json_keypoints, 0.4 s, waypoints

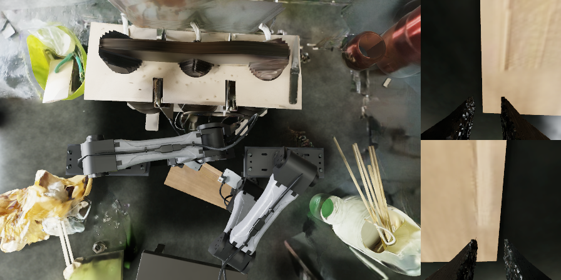R -95 -177 26, -2 -2 -100, 88 -48 0, 28. L 45 68 25, 13 -3 -99, -87 48 -12, 28. Camera -9 -17 1144, 9 -3 -100, 1 -100 3
{"right": {"points": [-92.6, -174.5, 145.8, -115.7, -165.8, 25.9, -73.4, -189.0, 25.8]}, "left": {"points": [29.7, 72.2, 144.5, 24.0, 79.9, 22.5, 65.5, 56.9, 28.5]}}

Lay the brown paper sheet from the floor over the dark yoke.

{"right": {"points": [-92.5, -172.4, 144.9, -112.4, -160.6, 24.6, -69.4, -185.2, 25.3]}, "left": {"points": [29.3, 66.1, 147.9, 20.8, 71.8, 25.9, 63.2, 48.3, 31.6]}}
